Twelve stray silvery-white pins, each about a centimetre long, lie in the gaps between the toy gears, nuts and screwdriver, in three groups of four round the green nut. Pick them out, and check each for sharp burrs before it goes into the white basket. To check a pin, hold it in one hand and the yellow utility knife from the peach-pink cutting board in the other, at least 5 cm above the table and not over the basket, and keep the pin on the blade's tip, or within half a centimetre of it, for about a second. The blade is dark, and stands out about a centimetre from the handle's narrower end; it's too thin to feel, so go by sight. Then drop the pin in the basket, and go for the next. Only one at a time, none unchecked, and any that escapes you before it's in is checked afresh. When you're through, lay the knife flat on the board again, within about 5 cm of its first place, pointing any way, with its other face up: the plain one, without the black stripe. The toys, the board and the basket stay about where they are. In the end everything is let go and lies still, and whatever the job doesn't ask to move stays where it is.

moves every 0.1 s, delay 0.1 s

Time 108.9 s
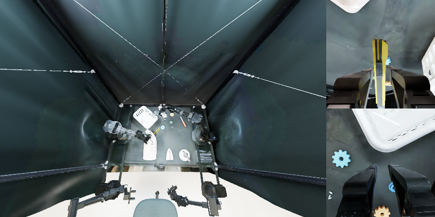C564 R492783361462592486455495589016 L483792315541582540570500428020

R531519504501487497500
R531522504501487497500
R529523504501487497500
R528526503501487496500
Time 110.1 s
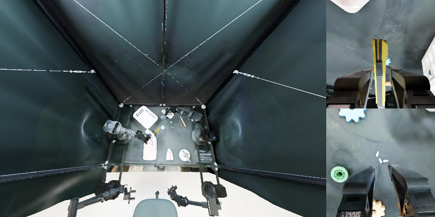C564 R509806362477595477423497564016 L483792315541582540570500428020

R507513497497498499500
R507512497497498500500
R507511497
R507512497497499499500
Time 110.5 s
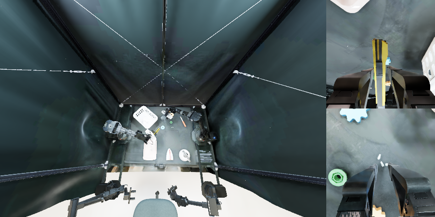C564 R509809361477594475421497562016 L483792315541582540570500428020

R506509497
R506506499
R506503500
R506502499
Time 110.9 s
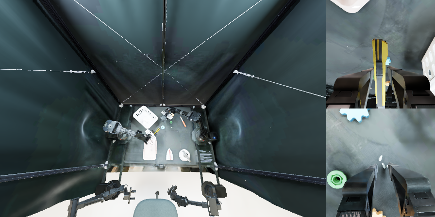C564 R509811360478594474421498561016 L483792315541582540570500428020

R505502500
R506502500
R506503500
R505502500
R506502500
R505501499
R505501500
R505501500
R505502500
R504507496496500502500
R503511493494500503500
R503515492493501503500
R503515491494501503500
R503512493495501502500
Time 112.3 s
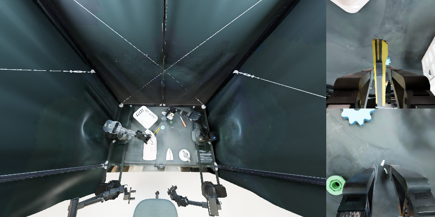C564 R509814358474591469421498561016 L483792315541582540570500428020

R504510496497501501500
R505508498
R505506499
R505506499499500499495
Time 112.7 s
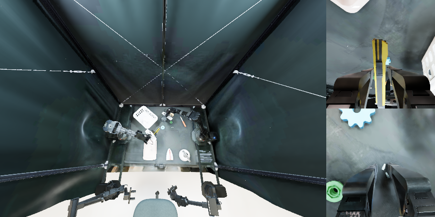C564 R508816357472590467421498561016 L483792315541582540570500428020

R505506498499500498495
R506506498499500498495
R506507499499500498495
R505506499499500499495
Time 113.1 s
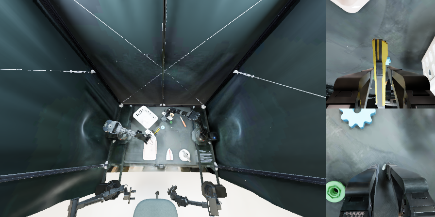C564 R508816357472590466421498561010 L483792315541582540570500428020

R505507498499500498495
R505507498499500498495
R505506498
R506507499
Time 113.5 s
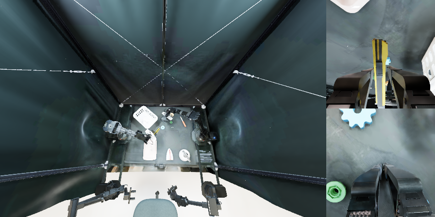C564 R508816357472590466421498562002 L483792315541582540570500428020

R505506499
R505500499500500499507
R505495499
R510479505
R514463511
R511467512
R505478509
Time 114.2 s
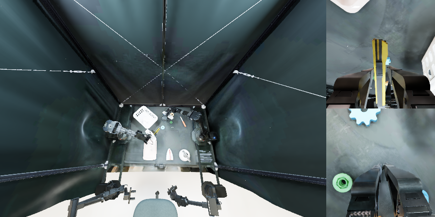C564 R511811358474590465421500561002 L483792315541582540570500428020

R502490503
R500492502
R499491501
R499492501
R499491501
R499491502
R499491501
R499492501
R499492501
R499492501
R500492502
R500492502
R499492501
R496478490500508501490
R493465480500517501499
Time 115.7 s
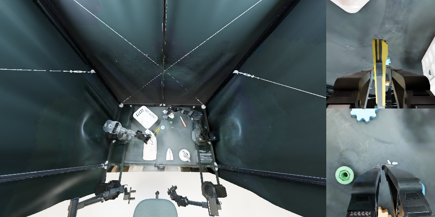C564 R512808360473590466422501563002 L483792315541582540570500428020

R490457472501521501499
R490457467501521501499
R491458467501521501499
R492460468501522501499
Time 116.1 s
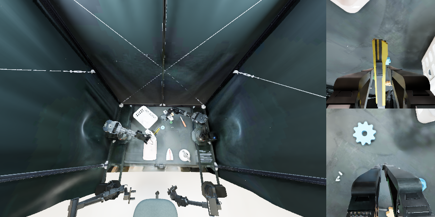C564 R509795351465590474442500581002 L483792315541582540570500428020

R491466465501522501499
R491470462501521501499
R490475460501519501499
R489479464502517501499
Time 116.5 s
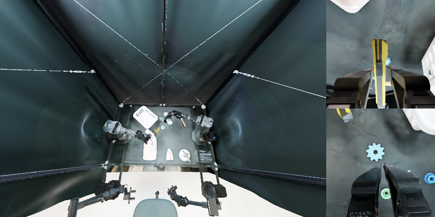C564 R505783339459590486468500595002 L483792315541582540570500428020

R493485474502511500499
R489491483502506500499
R486495489501504500499
R482495492501503501499
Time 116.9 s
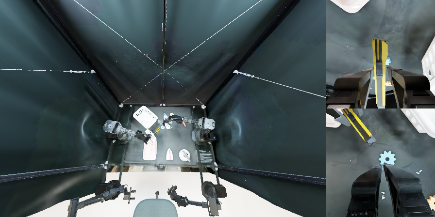C564 R501778330458590492482500598002 L483792315541582540570500428020

R487499493
R489500496
R489500497
R489502496
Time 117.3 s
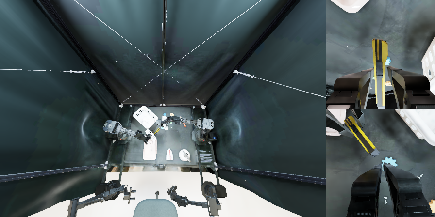C564 R496778328457590494484499599002 L483792315541582540570500428020

R490501496
R490500497
R490500497
R490501497
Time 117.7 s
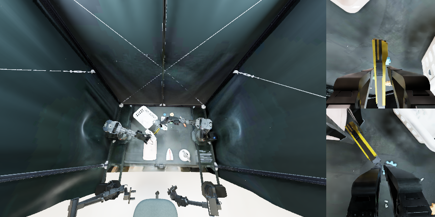C564 R493778327457590494484499599002 L483792315541582540570500428020

R493500497
R496499497
R498500499
R498500499
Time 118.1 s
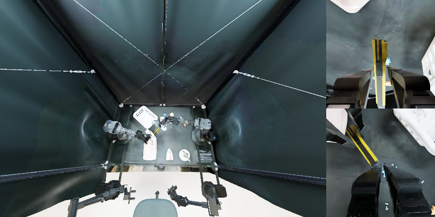C564 R491778327457590494483499599002 L483792315541582540570500428020

R498499499
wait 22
R489496510500504503500
R479493520500508504500
R482494518500507503500
R480499522500507503500
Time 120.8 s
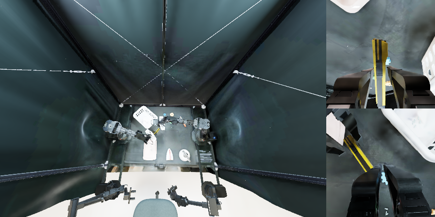C564 R487777329454589496488499599002 L483792315541582540570500428020

R473503524500509504500
R472504522500508504500
R472505523501508504500
R469505525501509504500
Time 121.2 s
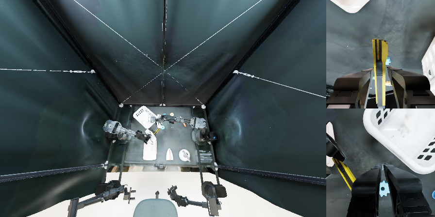C564 R478778335450587500497499600002 L483792315541582540570500428020

R470504526501508504500
R471507527501508504500
R470507528501508505500
R475509526501507504500
